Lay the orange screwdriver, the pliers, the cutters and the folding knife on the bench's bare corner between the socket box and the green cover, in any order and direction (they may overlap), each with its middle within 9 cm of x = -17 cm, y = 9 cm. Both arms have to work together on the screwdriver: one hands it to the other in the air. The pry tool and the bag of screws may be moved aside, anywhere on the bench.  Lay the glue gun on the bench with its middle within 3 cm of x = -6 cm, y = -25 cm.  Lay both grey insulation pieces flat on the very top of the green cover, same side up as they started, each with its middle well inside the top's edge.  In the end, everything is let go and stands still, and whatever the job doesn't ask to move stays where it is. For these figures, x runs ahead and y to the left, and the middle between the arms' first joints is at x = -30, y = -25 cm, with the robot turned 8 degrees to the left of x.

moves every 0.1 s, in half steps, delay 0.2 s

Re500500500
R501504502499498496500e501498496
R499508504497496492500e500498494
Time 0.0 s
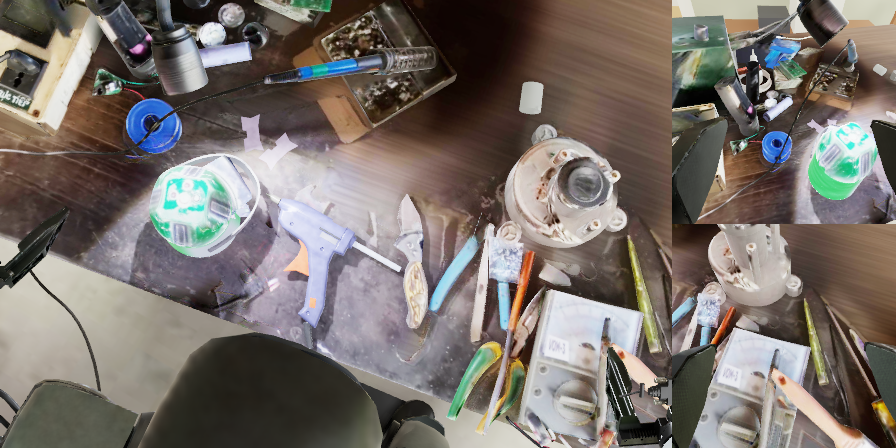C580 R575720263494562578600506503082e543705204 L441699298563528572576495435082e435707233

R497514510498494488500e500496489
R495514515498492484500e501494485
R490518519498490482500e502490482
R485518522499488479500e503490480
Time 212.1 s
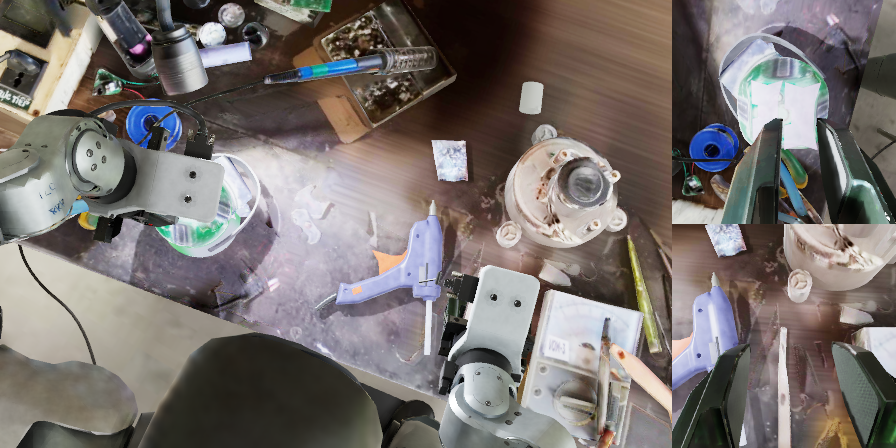C580 R540735277518575564596500473044e561692213 L468723296532594492481498402019e421661273

L498504501
L497508499
L497510499500498500500
L497510499
L500506500
L502504499
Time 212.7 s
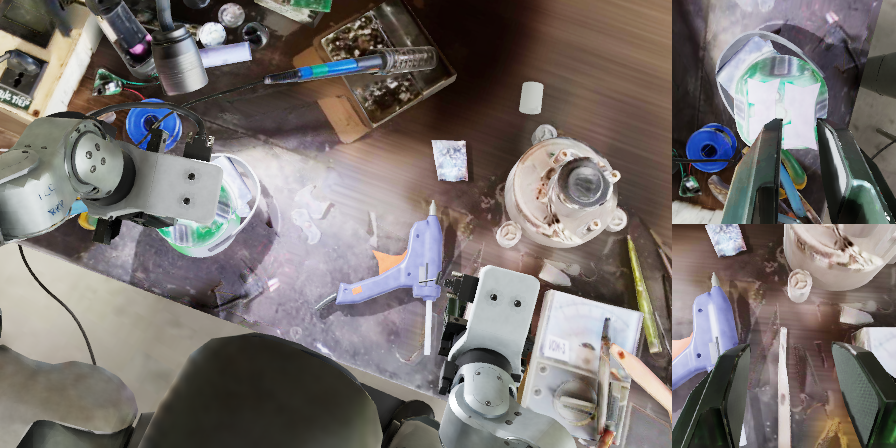C580 R540735277518575564596500473044e561692213 L467724295532594492482498402019e421661273

hold
hold
hold
L502504499
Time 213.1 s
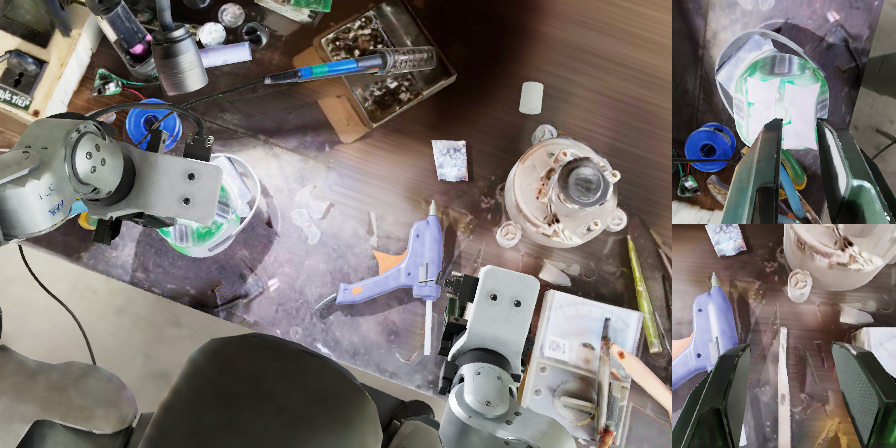C580 R540735277518575564596500473044e561692213 L467725295532594492482498402019e421661273

L502504499
L502504499
L502506499
L502506499
L499506498
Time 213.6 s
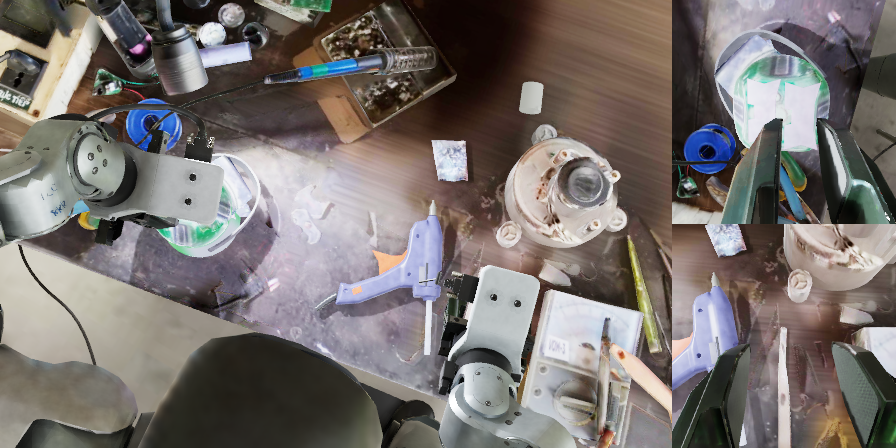C580 R540735277518575564596500473044e561692213 L468725295532594492482498402019e421662273

L499504498
hold
hold
hold
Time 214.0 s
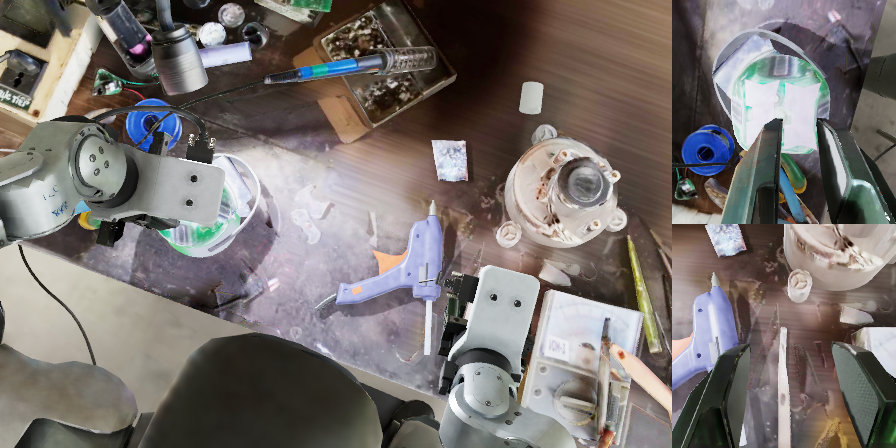C580 R540735277518575564596500473044e561692213 L467726295532594492482498402019e421662273

L500500500500500500514
L500500500500498500505
hold
hold
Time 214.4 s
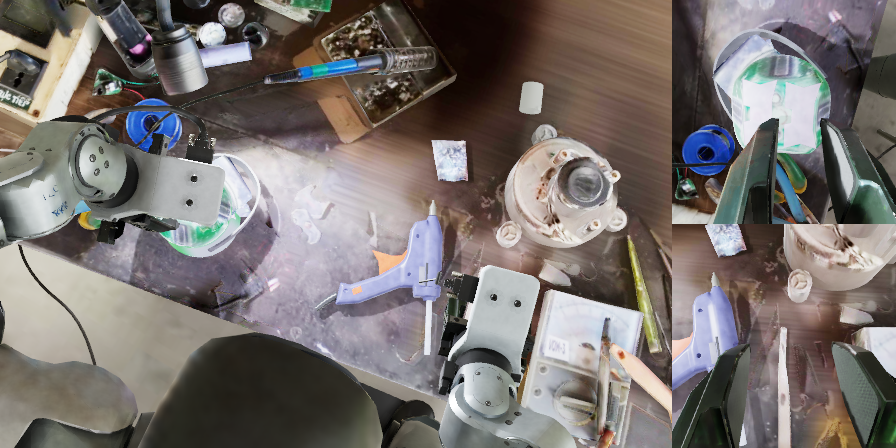C580 R540735277518575564596500473044e561692213 L467726295532594493482498402027e421662273

hold
hold
hold
L497482499498502494500
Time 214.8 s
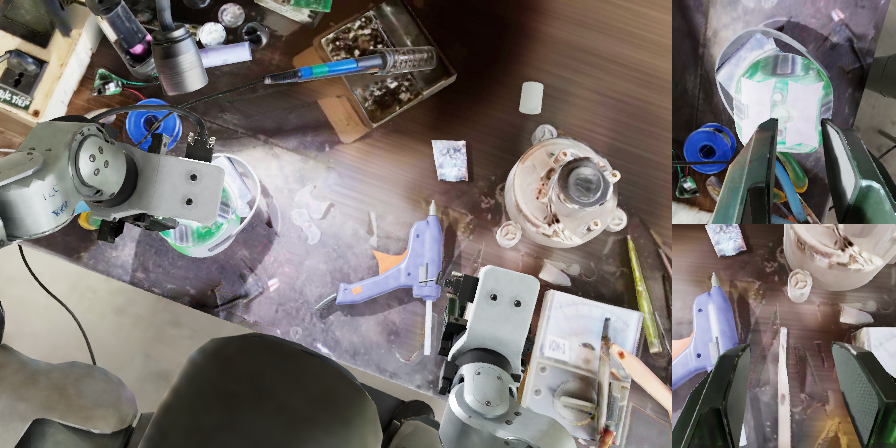C580 R540735277518575564596500473044e561692213 L467726296532594493483499401024e421661273

L494464500498504488500
L492458501496508476500
L492460503495510468500
L488470502492510465500
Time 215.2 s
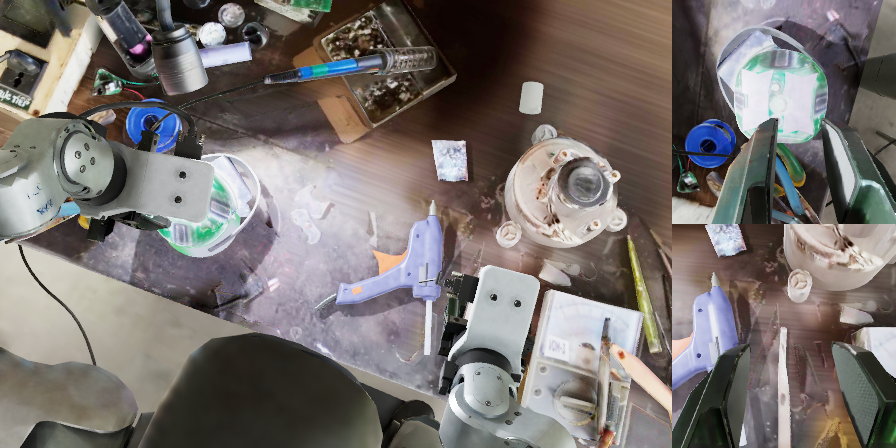C580 R540735277518575564596500473044e561692213 L466723295535593492482498402024e421658271

L488476502491510463500
L492488501495508474500
L494494502498504488500
hold
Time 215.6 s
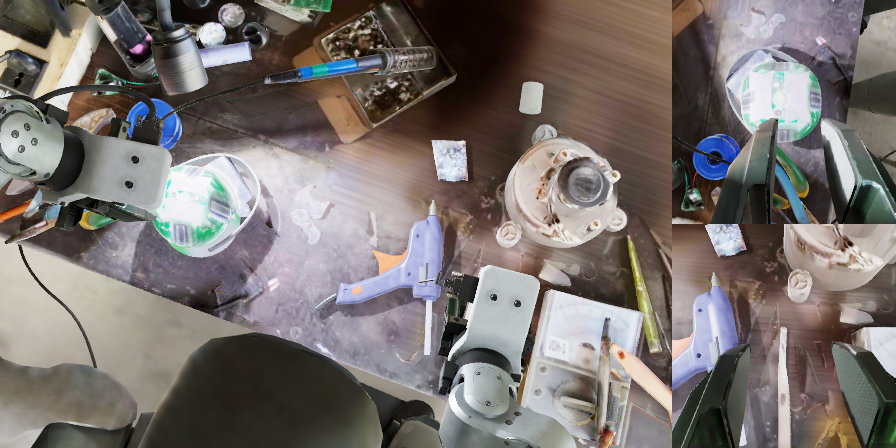C580 R540735277518575564596500473044e561692213 L464718296552584486477498403024e420654268

hold
hold
hold
L504506501502498506533
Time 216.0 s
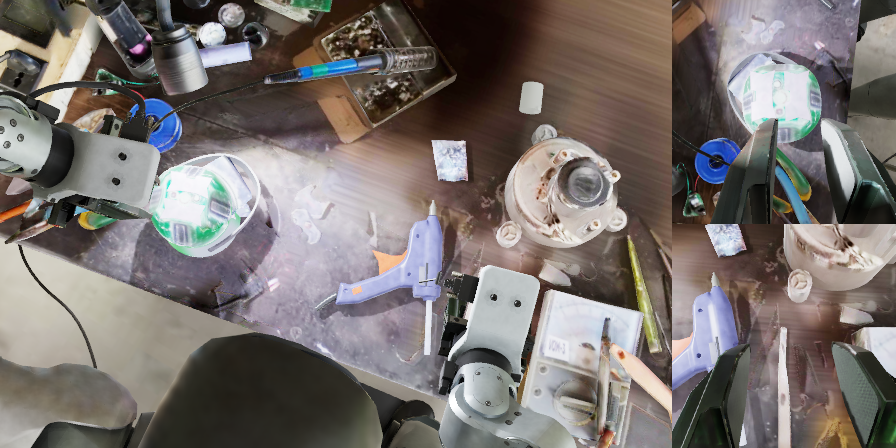C580 R540735277518575564596500473044e561692213 L463717296554583485476499403024e420654268

L508512504503496514533
L512516504506496517519
L508510506505498513500
L506510504505498513500
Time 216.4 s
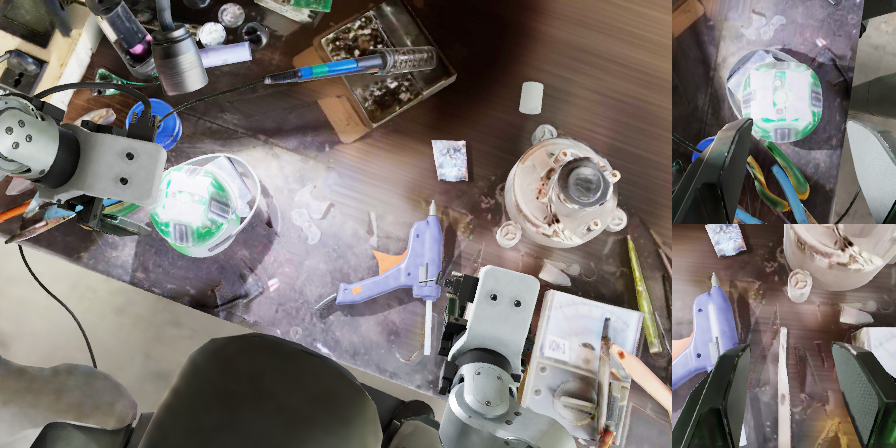C580 R540735277518575564596500473044e561692213 L464719297550585487478497402055e420655268

L507510508505498513500
L509510507507498513500
L505510509507498513500
L504508505507500513500
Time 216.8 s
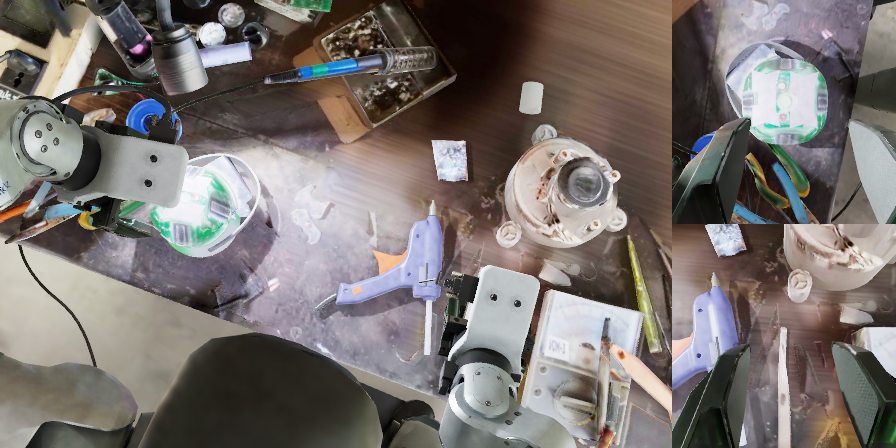C580 R540735277518575564596500473044e561692213 L466721297544589488480497402055e420657270

L504506505506500511500
L505506507506500511500
L505506507505500509500
L505508507505500509500
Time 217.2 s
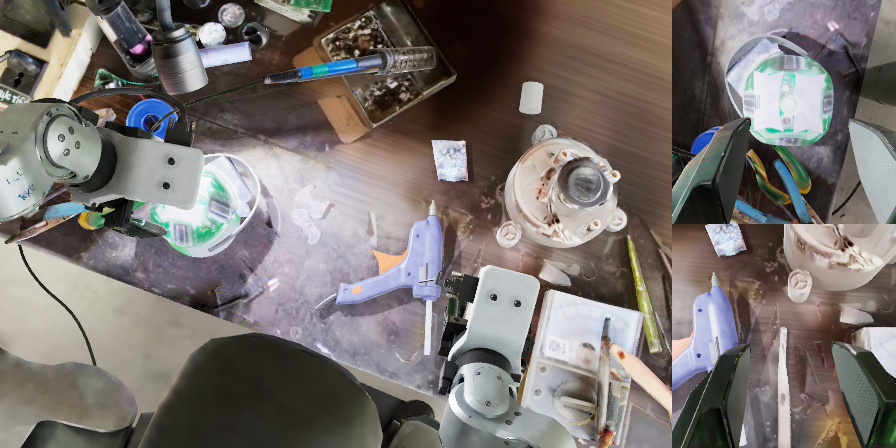C580 R540735277518575564596500473044e561692213 L466723297539592490481497402055e421659271

L505506507505498509500
L505506507506500506500
L500506506506500504500
L500506506
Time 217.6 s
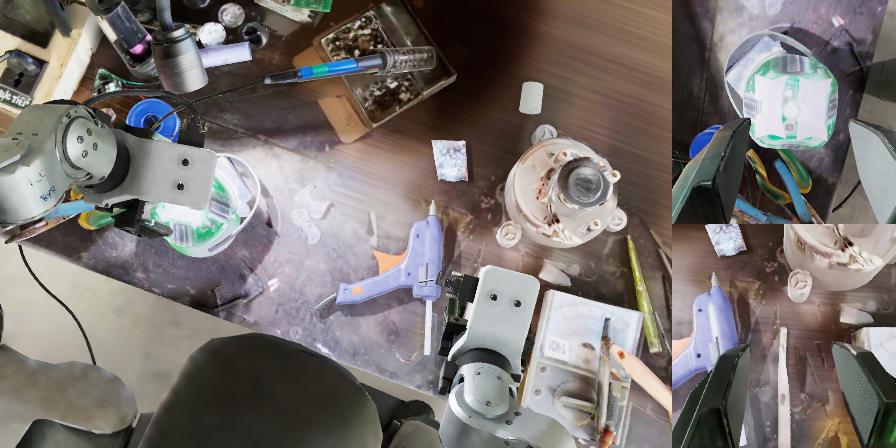C580 R540735277518575564596500473044e561692213 L467725297535593491482497402055e421662273

L501506504
L499506503
L499506503
L499506503
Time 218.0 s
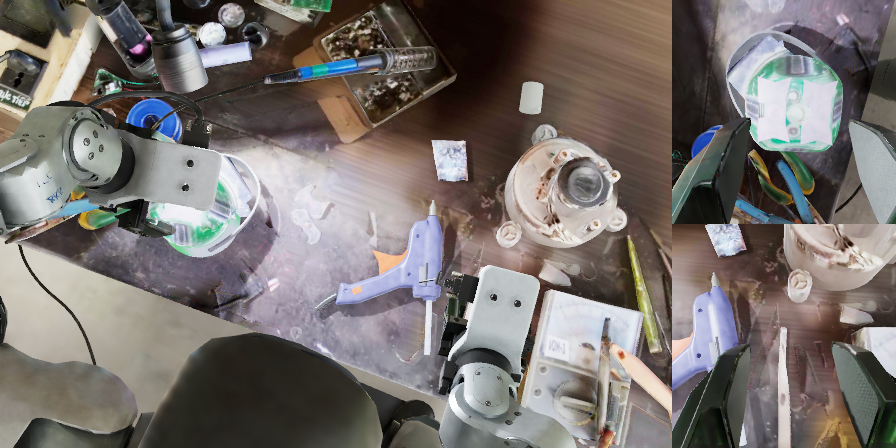C580 R540735277518575564596500473044e561692213 L467726298534594492482498402055e421663274

L501504504
hold
hold
L497500503
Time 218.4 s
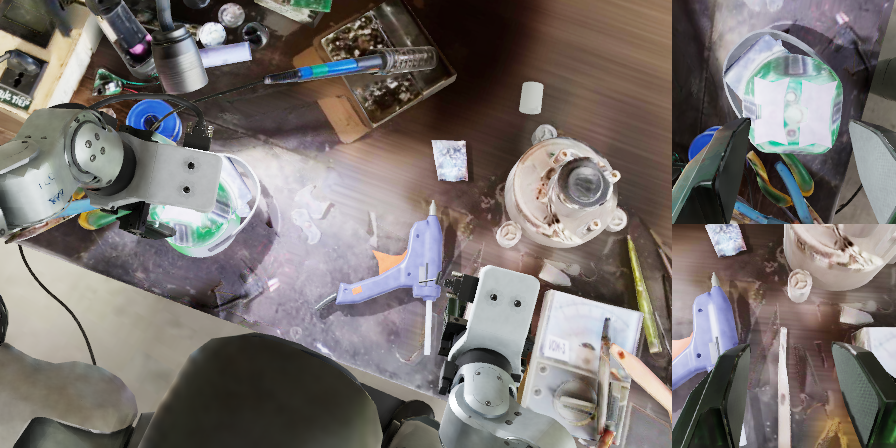C580 R540735277518575564596500473044e561692213 L468726297534593491482498402055e421663274

L497500503
hold
hold
hold
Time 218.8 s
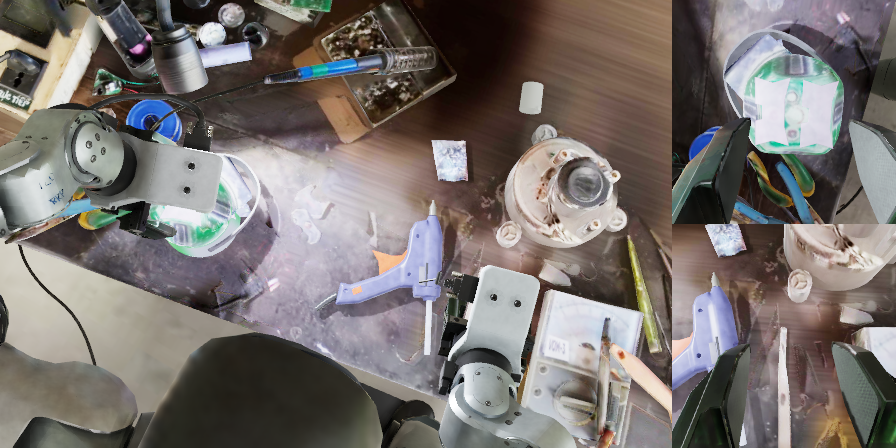C580 R540735277518575564596500473044e561692213 L467727298534594492482498402055e421663274

L498498507
L501498508
L501498508
hold
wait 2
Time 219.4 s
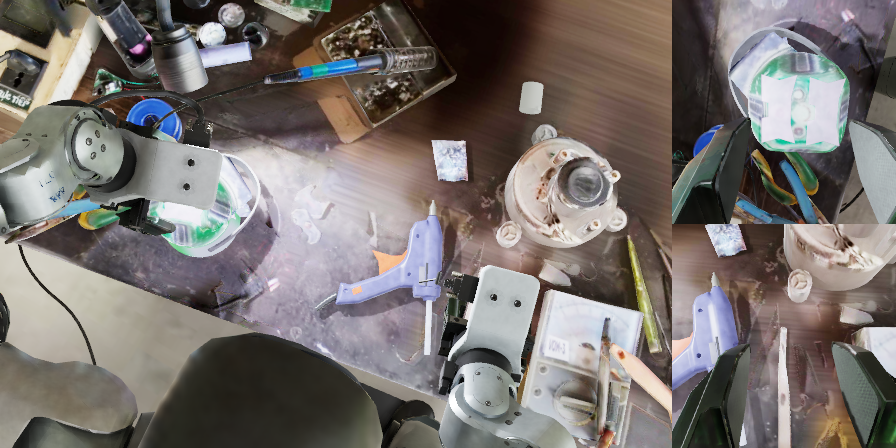C580 R540735277518575564596500473044e561692213 L467727299534594493482499402055e421663274

hold
hold
hold
L500500500500500500485
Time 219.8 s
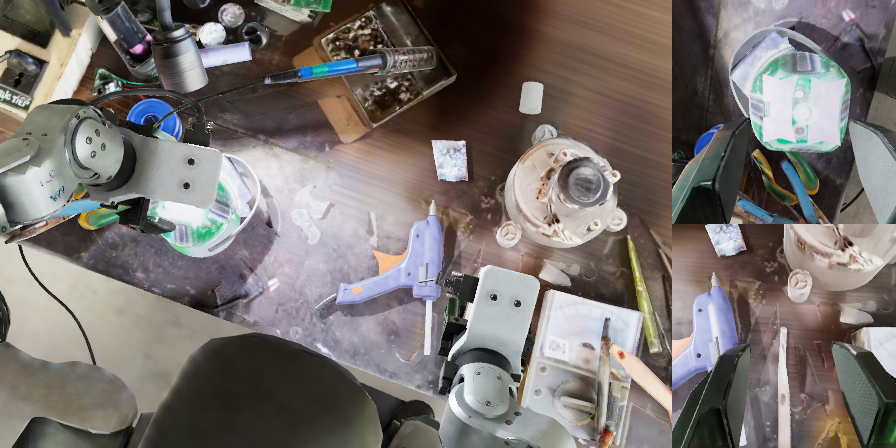C580 R540735277518575564596500473044e561692213 L467727299534594493482499402055e421664274

L500500500500500500485
L500500500500500500491
hold
hold
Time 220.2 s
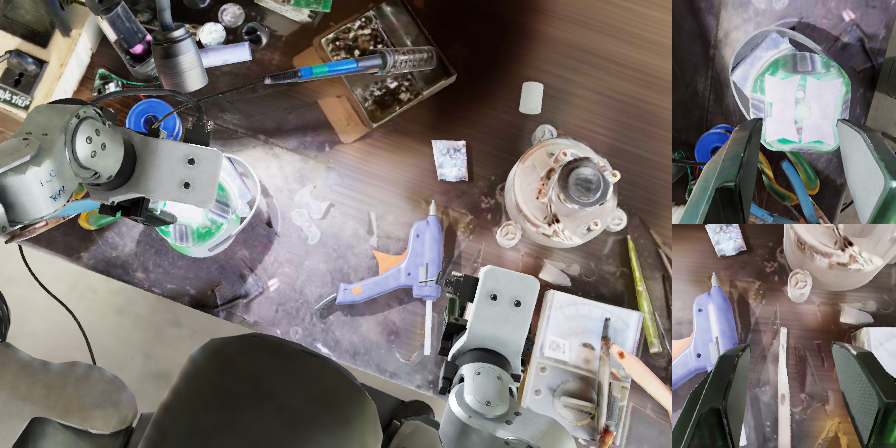C580 R540735277518575564596500473044e561692213 L467726299534594493482499402041e421664274

hold
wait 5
L502500499500500500514
L500500500500500500514
L500500500500500500508
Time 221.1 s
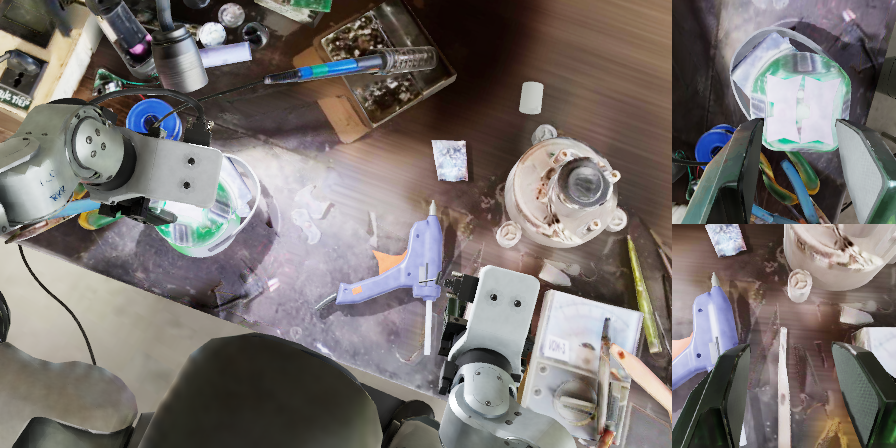C580 R540735277518575564596500473044e561692213 L467726299534594493482499402046e421664274

hold
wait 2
L496474501499504492500
L490450501497506484500
L485446501493510468500
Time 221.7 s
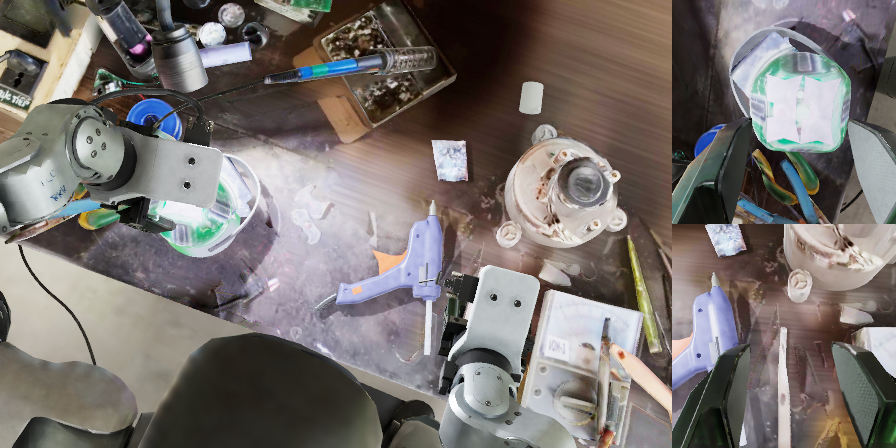C580 R540735277518575564596500473044e561692213 L467726299534594493481499402054e421662273

L487456500490514459500
L494474500493510468500
L500486500497504484500
L499496498
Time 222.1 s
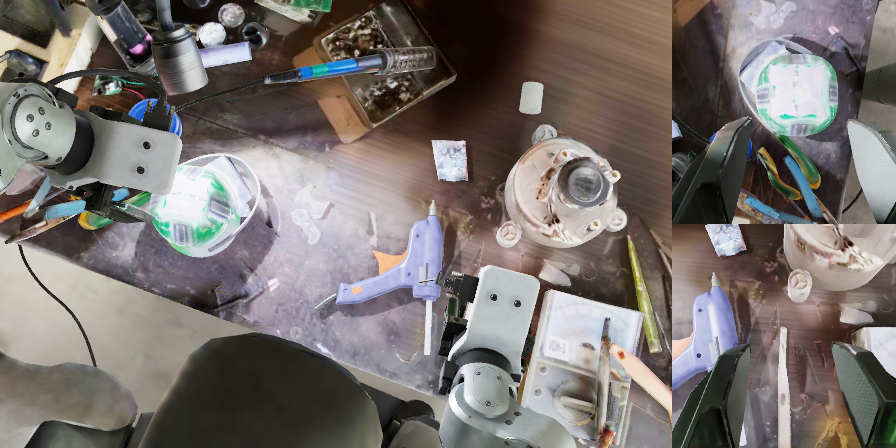C580 R540735277518575564596500473044e561692213 L464718300550586487475500403054e420657270

hold
hold
hold
hold
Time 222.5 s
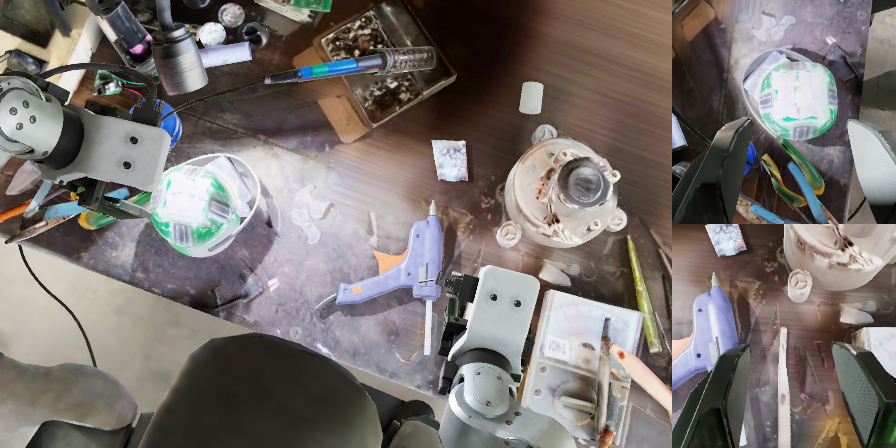C580 R540735277518575564596500473044e561692213 L464717300551585486474500403054e420656269

hold
hold
hold
hold
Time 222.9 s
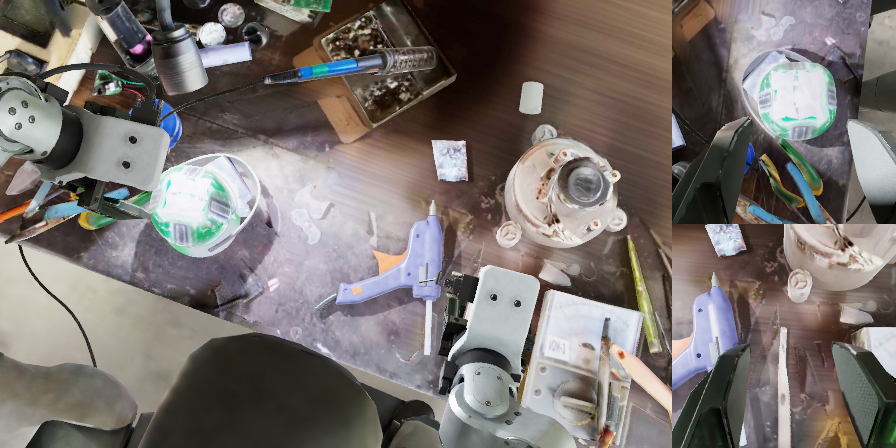C580 R540735277518575564596500473044e561692213 L464717300551585486475499403054e420656269

hold
hold
hold
hold
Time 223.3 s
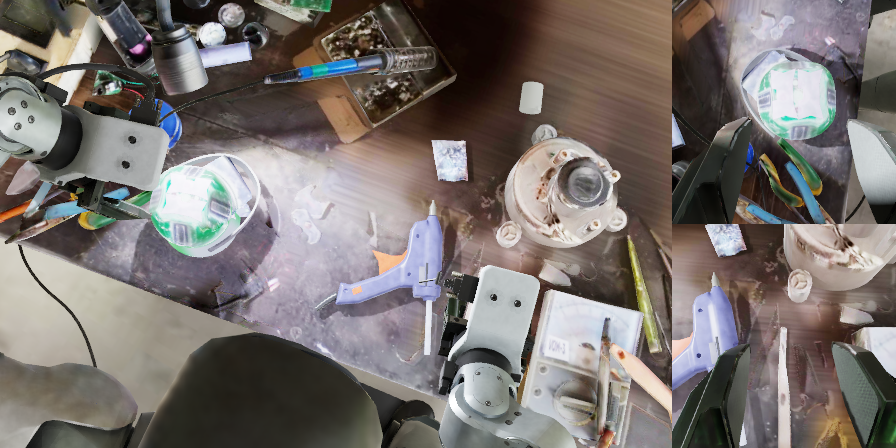C580 R540735277518575564596500473044e561692213 L464717300551585486475499403054e420656269

hold
hold
hold
hold
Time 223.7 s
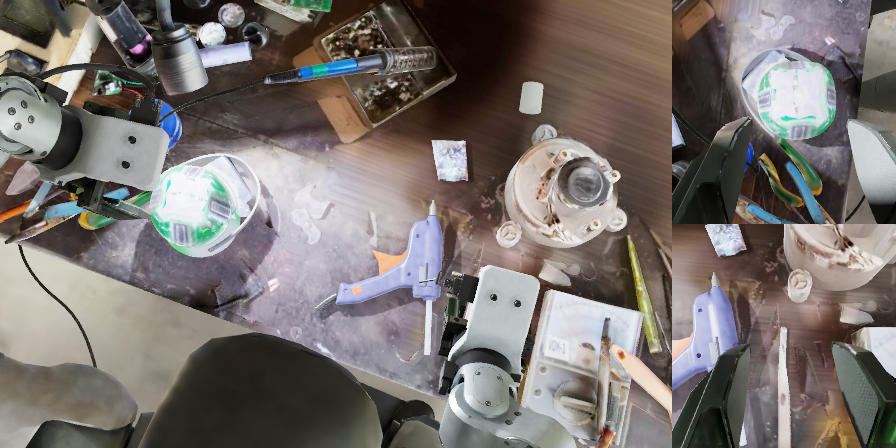C580 R540735277518575564596500473044e561692213 L464717300551585486475499403054e420656269

done
